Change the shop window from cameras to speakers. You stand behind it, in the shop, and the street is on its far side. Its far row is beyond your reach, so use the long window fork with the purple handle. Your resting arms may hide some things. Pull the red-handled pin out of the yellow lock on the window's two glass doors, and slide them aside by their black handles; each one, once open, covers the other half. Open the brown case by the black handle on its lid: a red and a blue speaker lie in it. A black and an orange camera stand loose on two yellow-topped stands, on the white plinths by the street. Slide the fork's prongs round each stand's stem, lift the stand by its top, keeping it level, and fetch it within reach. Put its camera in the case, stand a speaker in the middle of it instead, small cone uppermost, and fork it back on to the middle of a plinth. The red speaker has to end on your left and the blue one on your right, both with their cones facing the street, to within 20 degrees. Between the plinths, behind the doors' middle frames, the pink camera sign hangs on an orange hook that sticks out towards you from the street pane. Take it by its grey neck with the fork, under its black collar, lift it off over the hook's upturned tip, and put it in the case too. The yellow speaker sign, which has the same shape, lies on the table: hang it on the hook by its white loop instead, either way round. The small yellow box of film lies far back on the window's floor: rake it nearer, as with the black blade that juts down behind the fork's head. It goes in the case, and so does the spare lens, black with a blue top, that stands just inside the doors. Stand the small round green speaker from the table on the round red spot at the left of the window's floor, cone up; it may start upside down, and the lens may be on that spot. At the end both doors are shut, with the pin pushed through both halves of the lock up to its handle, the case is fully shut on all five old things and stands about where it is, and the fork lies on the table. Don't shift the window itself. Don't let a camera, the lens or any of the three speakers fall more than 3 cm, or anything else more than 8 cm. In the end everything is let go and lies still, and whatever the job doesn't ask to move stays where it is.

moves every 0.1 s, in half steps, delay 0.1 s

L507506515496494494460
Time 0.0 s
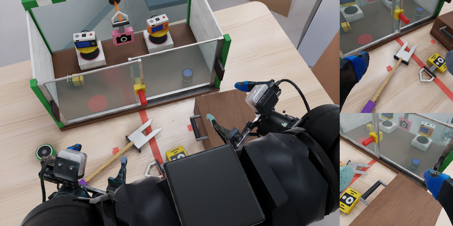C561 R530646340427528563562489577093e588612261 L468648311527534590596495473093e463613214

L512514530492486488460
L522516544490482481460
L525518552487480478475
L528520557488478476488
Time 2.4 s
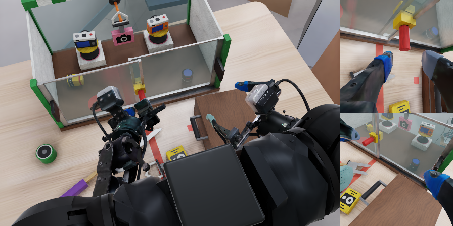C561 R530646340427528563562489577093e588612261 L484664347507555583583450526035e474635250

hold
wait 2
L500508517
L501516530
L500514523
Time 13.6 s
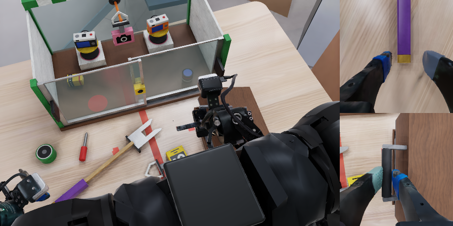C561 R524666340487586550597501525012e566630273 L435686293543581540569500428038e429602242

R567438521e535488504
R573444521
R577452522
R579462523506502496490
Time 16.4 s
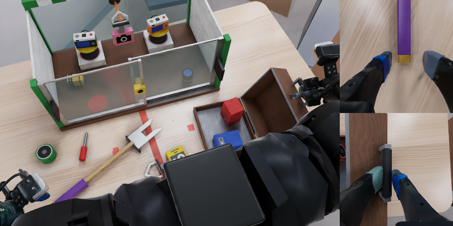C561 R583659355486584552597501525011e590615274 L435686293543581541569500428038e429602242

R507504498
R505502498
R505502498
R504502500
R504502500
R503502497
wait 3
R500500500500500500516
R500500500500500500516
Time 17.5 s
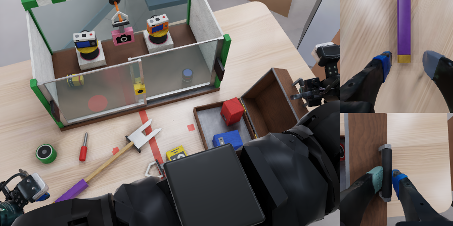C561 R583660355486585551597501525013e590615274 L435686293543581541569500428038e429602242

R501498503500502500512
hold
hold
hold
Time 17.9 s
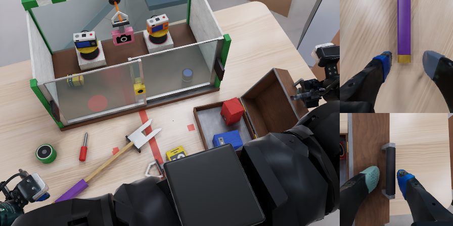C561 R584660355486585551597501525025e590615274 L435686293543581541569500428038e429602242

hold
R501476492
R504454484
R503450482503500499500
R499460480504500500500
R478476475510500502500
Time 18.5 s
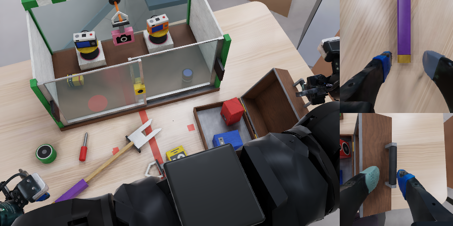C561 R583652353486584552597500525025e590614271 L435686293543581541569500428038e429602242

R459488468514500503500
R442500461518502504540
R436508461521502506540
R434514460518500509538
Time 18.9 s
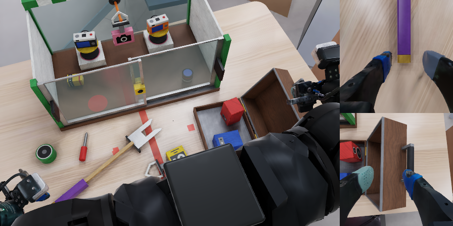C561 R575649348485577563597498526050e585615262 L435686293543581541569500428038e429602242

R436520459518502509519
R436524461521502508508
R436528459518502509500
R443540459515502510500
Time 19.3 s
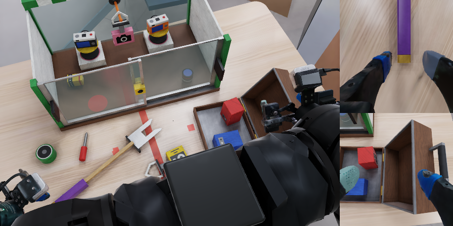C561 R562652343482564574597497526078e575615250 L435686293543581541569500428038e429602242

R448550463517502511500e478478466
R454558464515502510500e495480479
R458564463515500506500
R461566466517500506500
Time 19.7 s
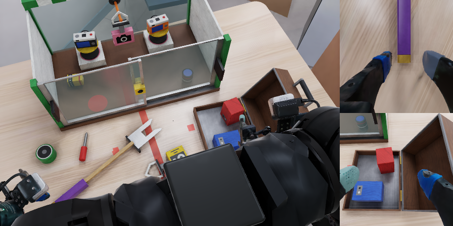C561 R552659337479550584597499525078e569613244 L435686293543581541569500428038e429602242

R463564469514502507500e496512509
R478538483509502505500e516508514
R480532490507496503500
R482530496510498502500
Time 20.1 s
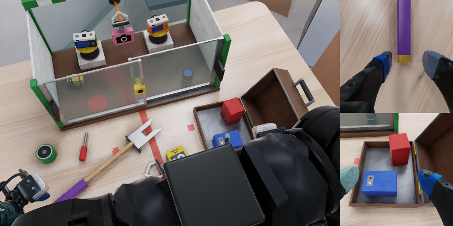C561 R546669332477541588597501525078e568614245 L435686293543581541569500428038e429602242

R480536490507500503500
R483526494507502503500e507516522
R489518496e518510522
R491516501504496500500
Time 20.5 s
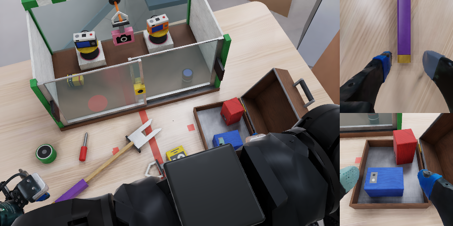C561 R542675330477536591597501524078e567617248 L435686293543581541569500428038e429602242

R497514503
R496516500
R493514502504500501500
R493514502e508510520
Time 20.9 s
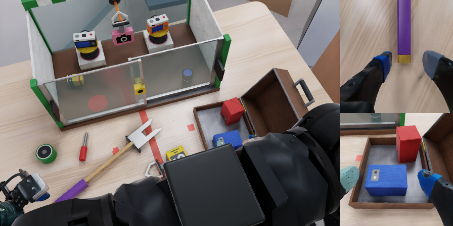C561 R542677331476533591597500525078e568619250 L435686293543581541569500428038e429602242

R493516502e509510521
R496508500503498499500
hold
hold
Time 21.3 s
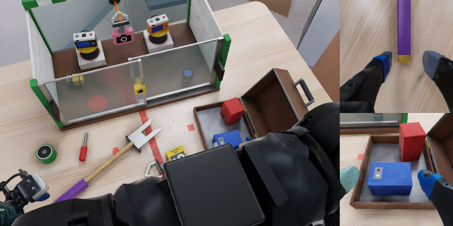C561 R540679330476532592597501525078e569621253 L435686293543581541569500428038e429602242

hold
hold
R500514506
R500524513502498501500
R496526516
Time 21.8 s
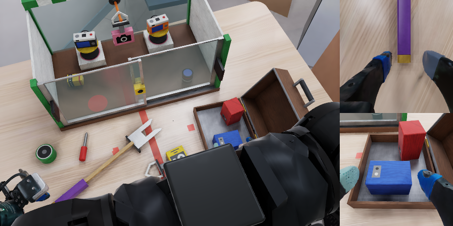C561 R541681331476532592597500525078e568622254 L435686293543581541569500428038e429602242

R495520513
R496514511
R495512509e503510520
R495514507e505510521
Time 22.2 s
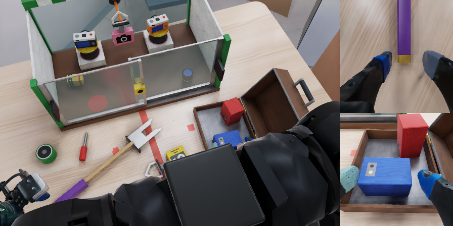C561 R540685333476531592597500525078e567624258 L435686293543581541569500428038e429602242

R497514507
R501512509
R497508507
R499504504
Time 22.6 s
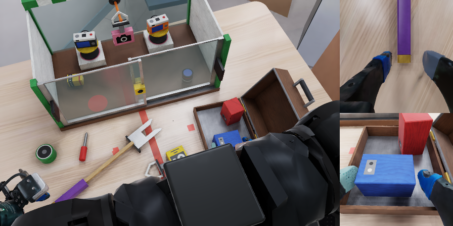C561 R540688334476531592597500526078e567626261 L435686293543581541569500428038e429602242

hold
R498500499502500501476
R498500499502500501476
R498500499500500500487
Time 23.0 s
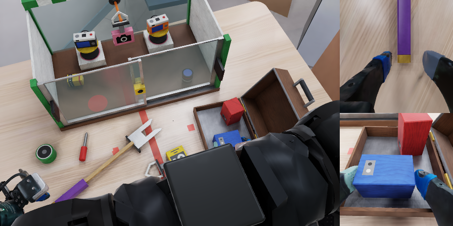C561 R540688334476530592597499526067e567626261 L435686293543581541569500428038e429602242

R500500500500500500490
R498500499500500500490
R500500500500500500490
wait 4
R500478500
R499456502
R502446505495494490490
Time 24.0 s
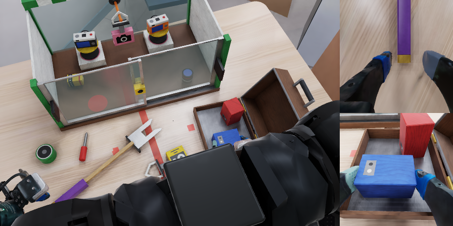C561 R539685335475530592597501526065e568625261 L435686293543581541569500428038e429602242

R506452507487488478490
R503462503486482474490
R500474496485480471490
R496486492485480473490
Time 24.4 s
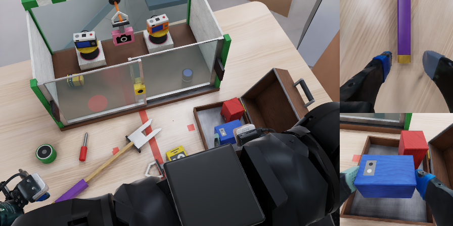C561 R539678336474543586594490534065e575620258 L435686293543581541569500428038e429602242

R492488493486480475490
R494490493488482476490
R493490495491482479490
R493494495488480476490
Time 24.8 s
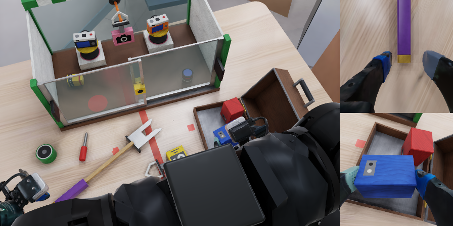C561 R538677335472557577586478547065e582617260 L435686293543581541569500428038e429602242

R491494496485478473490
R487492500486476474490
R486490503488476474490
R488490504486476474490
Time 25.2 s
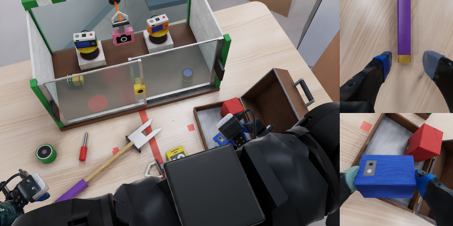C561 R538677332475572565573470561065e585616265 L435686293543581541569500428038e429602242

R486488508488476474490
R488486510488474476490
R488488510488474476490
R491486514488476476490
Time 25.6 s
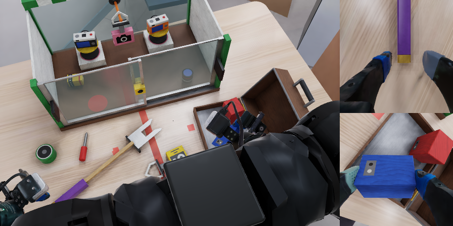C561 R537677332481584551555466577065e587618273 L435686293543581541569500428038e429602242

R489486511486476475490
R491484514489478479490
R491486514489480483490
R496490511490482486490
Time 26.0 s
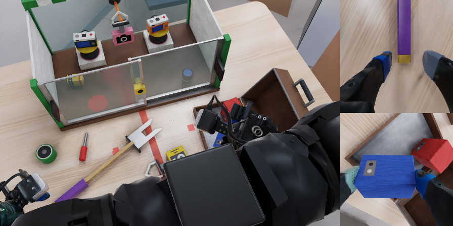C561 R536676332489592537536469588065e585620281 L435686293543581541569500428038e429602242

R498492510492486486490
R502496507488484481490
R500498504485478477490
R500498506485478477490
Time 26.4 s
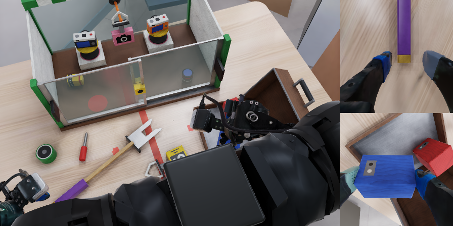C561 R537675332498596527520474594065e583622287 L435686293543581541569500428038e429602242

R500500506482478478490
R501504509481478478490e481496561
R502504511483480477490e497466599
R510508525488480474490
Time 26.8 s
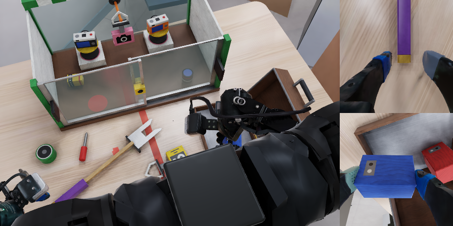C561 R536677329510599511501489599065e578623297 L435686293543581541569500428038e429602242

R519508546492480469490
R509512544495488479490e472474569
R502512539500492487490
R498512529501494492490
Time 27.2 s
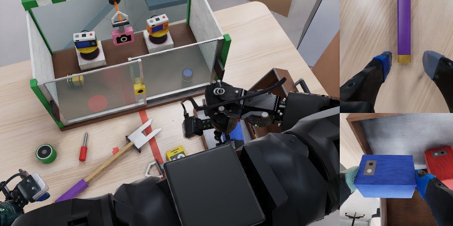C561 R540680334526596504489498599065e575617312 L435686293543581541569500428038e429602242

R494510511
R496510505e491486524
R499514504499498497490e491484524
R504510512
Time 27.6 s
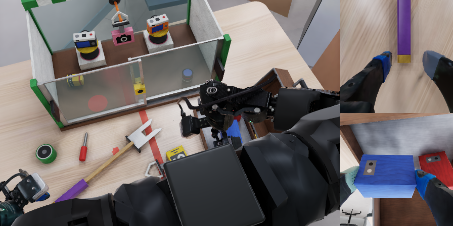C561 R539683335528596504485500599065e573616315 L435686293543581541569500428038e429602242

R501510513501500496490
R496514505
R497510503
R497504501
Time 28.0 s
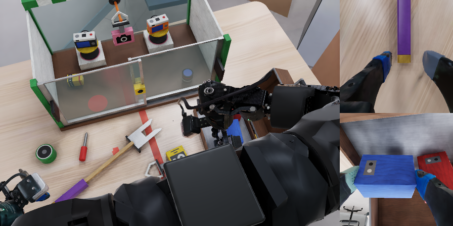C561 R540685337531595504487500599065e571616317 L435686293543581541569500428038e429602242

hold
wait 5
R499508502501498498490
R499516502
R498518499
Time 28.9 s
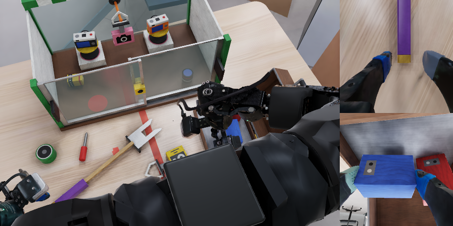C561 R539686337531595505486499599065e570616317 L435686293543581541569500428038e429602242

R498512499
R501512498
R501514498
R501516498
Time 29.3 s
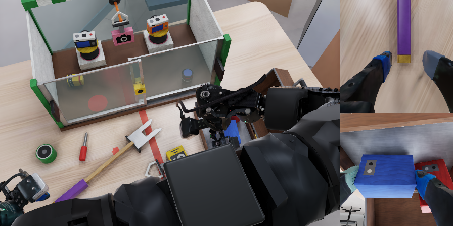C561 R539689338531595506485499599065e569617317 L435686293543581541569500428038e429602242

R501512498
R502506494
R502504494
R502504494
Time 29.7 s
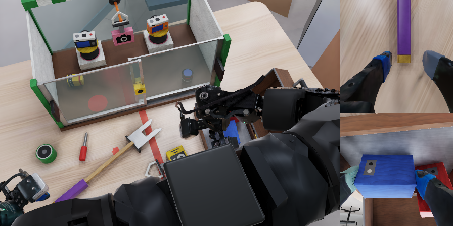C561 R539690338531595506485499599065e568617317 L435686293543581541569500428038e429602242

R502504494
R502502494
R502502494
R501502496
R502502494
R501502496
R501502496
R501502496
R501502496
R501502496
R501502496498500499515
R501502496498500499515
R500500500500500500511
R496498505
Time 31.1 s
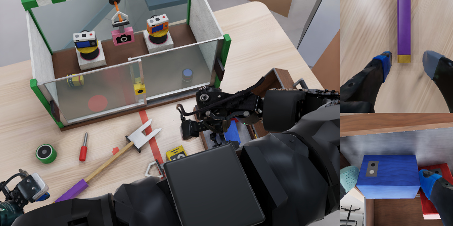C561 R540691338532595505485499599078e568618316 L435686293543581541569500428038e429602242

R497498503
R499498504
hold
R493472502
R487446500
R480444503502502505500
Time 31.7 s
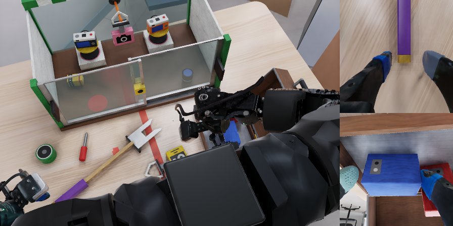C561 R538688336532595504484501599079e569617316 L435686293543581541569500428038e429602242

R484454509506506507500
R483464511510512514500
R482466515511516521500e524476509
R492472516513518522500e532474506
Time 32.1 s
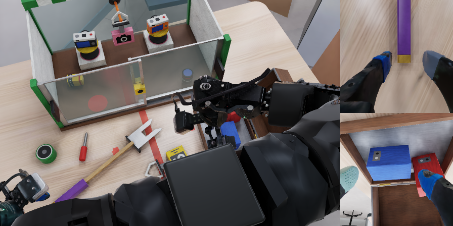C561 R534680337525597506489496599079e571615317 L435686293543581541569500428038e429602242

R502476522514518520500
R506478524515522523500
R510478525517526523500
R513482522517526523500
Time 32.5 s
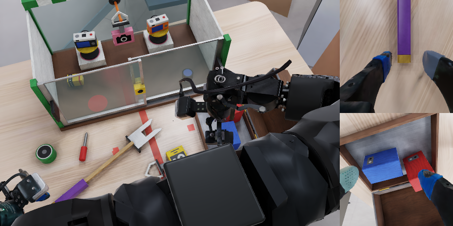C561 R532675341509599513505486599079e577611317 L435686293543581541569500428038e429602242

R514482520517526523500
R514482520515526523460
R514482520515526523460
R514484520515526523471
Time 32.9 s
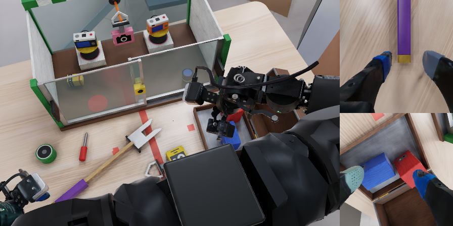C561 R532671345494597524527478594056e584608313 L435686293543581541569500428038e429602242

R515484518515524523490
R513484518514526525500
R513484518514526525500
R513484516515526523500
